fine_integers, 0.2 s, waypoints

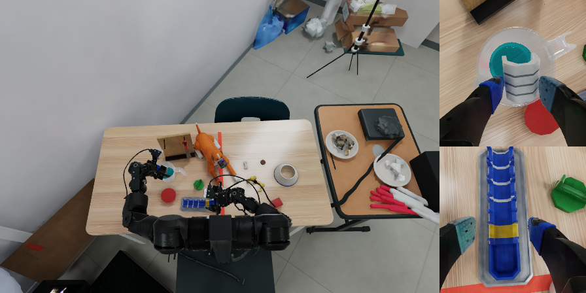R 208 71 63, 9 72 -69, 99 -12 0, 50. L 352 280 119, 36 -29 -89, -45 -89 11, 34. Camera -122 -6 1276, 46 1 -89, -2 -100 -1
20764,7091,6304,-18567,-16566,-8010,4987,35244,27975,11858,27956,-6253,6323,3359

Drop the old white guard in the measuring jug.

20699,7786,6051,-18302,-16886,-7831,5074,35392,28225,11620,28010,-6383,6487,0
